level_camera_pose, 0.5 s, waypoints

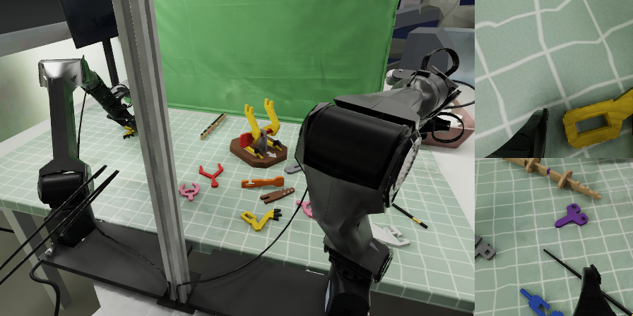R 352 304 591, 29 66 69, 92 -1 -39, 38. L -403 511 1040, 31 87 39, 79 -1 -61, 88. Camera 531, 0 54 84, 100 0 0
R588576398529566569592499461038 L399628510531587539579499439088

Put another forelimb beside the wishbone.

R588576398529566569592500461037 L400630511531586540579500438089
